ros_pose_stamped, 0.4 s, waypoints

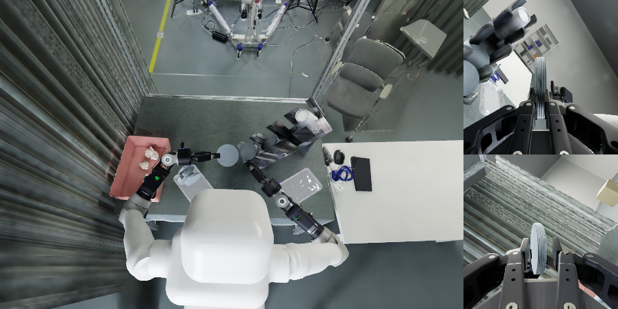R 379 -109 344, 67 69 27, 51 -16 -85, 32. L 411 26 354, 5 -100 4, -59 0 80, 11. Camera -15 -25 1223, 44 -1 -90, 1 -100 2
right_pose: {position: {x: 0.3790, y: -0.1086, z: 0.3436}, orientation: {x: -0.598, y: 0.082, z: -0.473, w: 0.642}}
right_gripper: {position: 0.0320}
left_pose: {position: {x: 0.4106, y: 0.0264, z: 0.3539}, orientation: {x: 0.664, y: -0.199, z: 0.244, w: 0.678}}
left_gripper: {position: 0.0111}

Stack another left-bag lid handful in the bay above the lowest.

right_pose: {position: {x: 0.3743, y: -0.0994, z: 0.3526}, orientation: {x: -0.589, y: 0.079, z: -0.467, w: 0.655}}
right_gripper: {position: 0.0333}
left_pose: {position: {x: 0.4149, y: 0.0149, z: 0.3674}, orientation: {x: 0.649, y: -0.185, z: 0.226, w: 0.702}}
left_gripper: {position: 0.0000}
